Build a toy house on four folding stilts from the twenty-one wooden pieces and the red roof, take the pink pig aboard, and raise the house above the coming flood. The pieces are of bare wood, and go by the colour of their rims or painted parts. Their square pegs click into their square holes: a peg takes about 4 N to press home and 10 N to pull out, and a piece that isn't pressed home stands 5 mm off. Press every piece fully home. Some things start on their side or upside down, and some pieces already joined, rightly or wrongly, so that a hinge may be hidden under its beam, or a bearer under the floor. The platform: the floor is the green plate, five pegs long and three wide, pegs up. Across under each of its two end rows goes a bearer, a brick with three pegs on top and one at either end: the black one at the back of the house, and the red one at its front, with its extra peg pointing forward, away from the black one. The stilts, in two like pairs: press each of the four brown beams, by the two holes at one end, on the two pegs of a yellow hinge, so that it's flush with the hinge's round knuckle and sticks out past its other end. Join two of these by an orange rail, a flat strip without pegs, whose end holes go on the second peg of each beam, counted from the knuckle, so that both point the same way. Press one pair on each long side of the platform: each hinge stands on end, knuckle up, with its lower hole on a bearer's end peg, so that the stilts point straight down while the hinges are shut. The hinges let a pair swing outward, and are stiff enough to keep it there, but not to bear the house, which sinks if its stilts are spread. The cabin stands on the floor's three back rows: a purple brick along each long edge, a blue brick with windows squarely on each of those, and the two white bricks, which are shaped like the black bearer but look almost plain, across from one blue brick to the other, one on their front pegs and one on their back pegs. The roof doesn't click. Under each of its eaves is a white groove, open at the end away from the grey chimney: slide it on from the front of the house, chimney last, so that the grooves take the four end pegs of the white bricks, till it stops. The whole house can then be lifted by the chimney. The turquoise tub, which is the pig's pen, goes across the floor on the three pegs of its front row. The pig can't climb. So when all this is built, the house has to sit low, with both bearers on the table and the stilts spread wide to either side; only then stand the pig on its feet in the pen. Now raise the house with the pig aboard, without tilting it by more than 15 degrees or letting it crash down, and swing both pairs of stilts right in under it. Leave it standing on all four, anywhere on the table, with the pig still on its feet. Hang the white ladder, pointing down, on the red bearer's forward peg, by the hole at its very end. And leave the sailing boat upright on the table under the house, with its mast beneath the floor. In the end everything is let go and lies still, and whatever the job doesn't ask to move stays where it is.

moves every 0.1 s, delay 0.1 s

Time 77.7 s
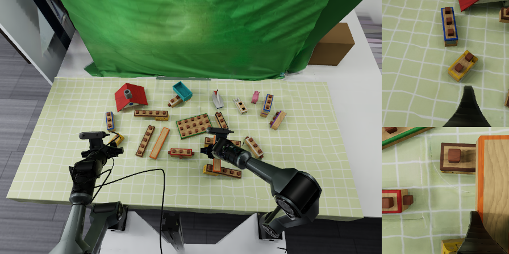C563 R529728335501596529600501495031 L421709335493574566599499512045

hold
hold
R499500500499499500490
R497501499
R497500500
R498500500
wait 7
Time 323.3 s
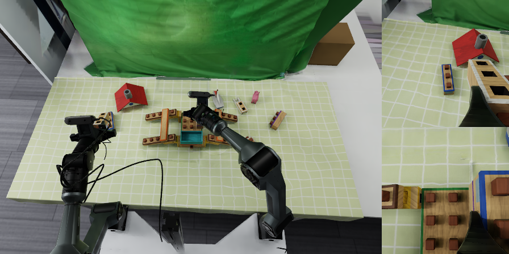C563 R511719377499586551600502500031 L419683345490556582599498513031

R499507500
R499507500
R498508499
R498507499
R499507500
R499507500
R499506500
R501499500500501499490
R503492501501501499490
R503492501
R503493501
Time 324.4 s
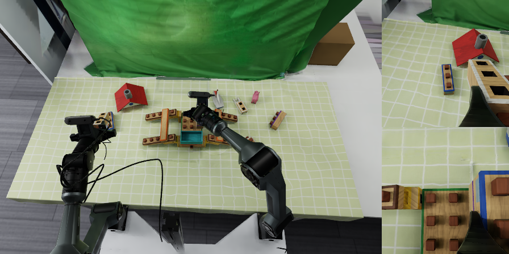C563 R511719377498586551600502500031 L419683345490556582599498513031

R503493501
R503493501
R503493501
R503493500
R502493501
R500494501
R500495501
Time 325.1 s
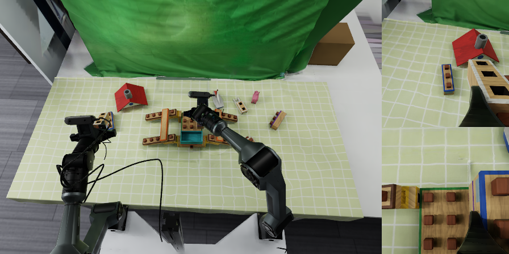C563 R512719377500586551600501499031 L419683345490556582599498513031

R499496501
R500497501
R499497500
R500498500
hold
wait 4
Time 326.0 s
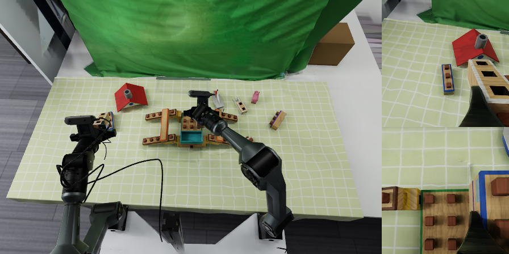C563 R512717377499586551600501499031 L419683345490556582599498513031

hold
R496502499
R492504498500499501490
R494505498
R496506499
R497506500
R498506500
R499506500
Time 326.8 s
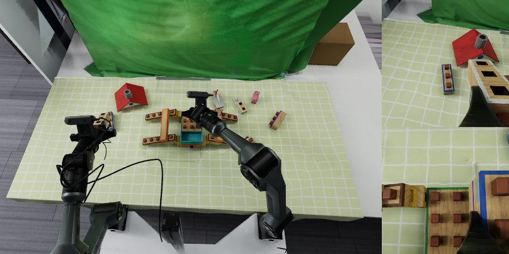C563 R510717376498586552600502501031 L419683345490556582599498513031

R499506500
R499506500
R500506500
R500506500
R500505500
R500503500
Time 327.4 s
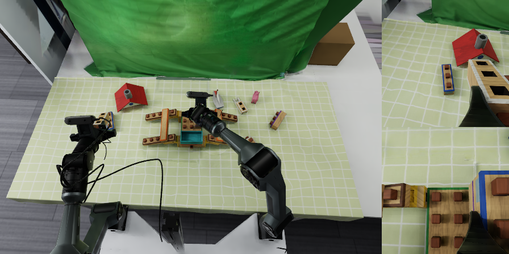C563 R510718376498586552600502501031 L419683345490556582599498513031

R501502500
hold
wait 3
R502500500501500499490
R503501501
R503501500
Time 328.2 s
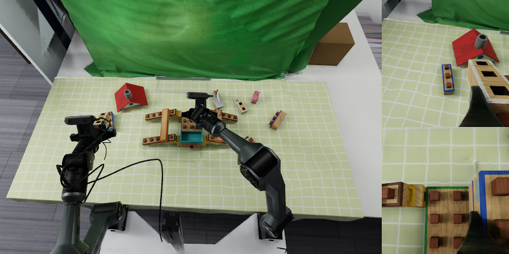C563 R510719376499586552600501501031 L419683345490556582599498513031

hold
hold
hold
R501498500
R501498500
R501498500
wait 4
R501499500
R501500500500500499490
hold
R501501500
R501502500
R501502500
R501503500
R501504500
R501505500
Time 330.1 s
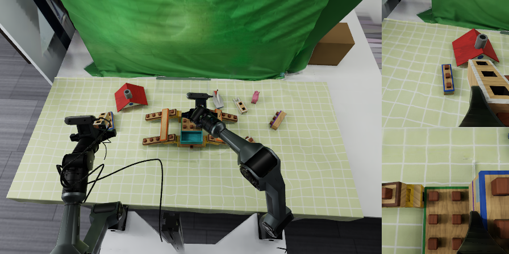C563 R510720376499585552600501501031 L419683345490556582599498513031

R501506500
R501505500
R501505500
R501505500
R501505500
R501505500
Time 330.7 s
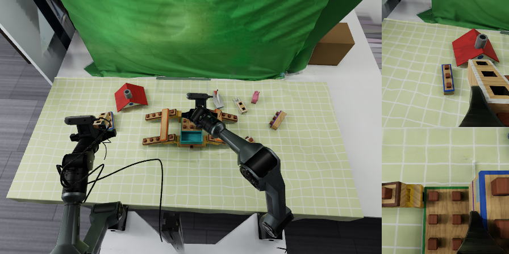C563 R510720376499585552600501501031 L419683345490556582599498513031

R501504500
R501503500
R501503500
R501503500
R501503500
R501503500
R500502500
R500502500
R500502500
R501502500
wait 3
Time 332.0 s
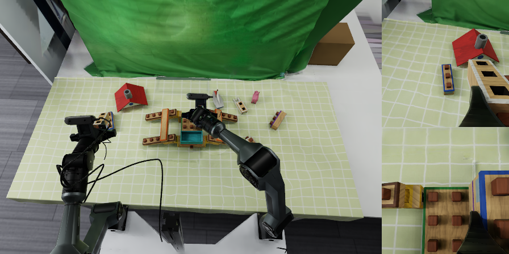C563 R510721377499585552600501501031 L419683345490556582599498513031

R500498499
R500498499
R499498500
R498497501499500500490
R497497500
R497497500
R496497500
R496497500
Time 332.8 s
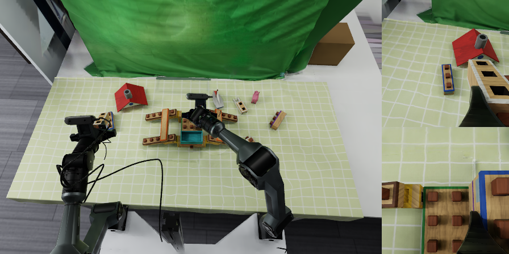C563 R510721377499586552600500501031 L419683345490556582599498513031

R495497499
R494497499
R495499500
R496500500
R497501501
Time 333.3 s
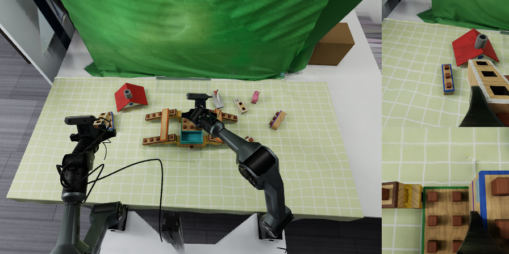C563 R510721377500586551600500501031 L419683345490556582599498513031

R499502501
R499502500
R499502500
R499502500
R500502500
R499502500
R499502500
R500502500
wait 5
R505523491493502497490
R511545482487503493490
R517560473483504490490
R523575464478506487490
R524576462477506487490
R526578459476506485490
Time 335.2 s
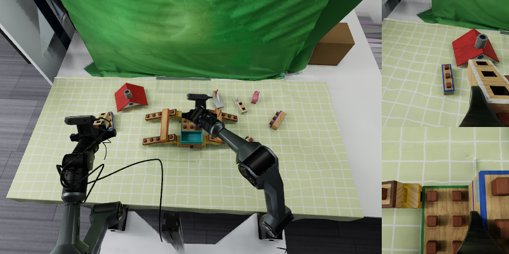C563 R510723377499586551600500501031 L419683345490556582599498513031

R500500500500500500490
R500500500500500500490
R502511495497501498490
R503512494496501498490
R503512494496501498515 L512502511500499489490
R503512494496501498515 L524504522500498478490
R503512494496501498512 L540506535499495463490
R501504496 L552509544498493452490
R498481494 L559511547495489447490
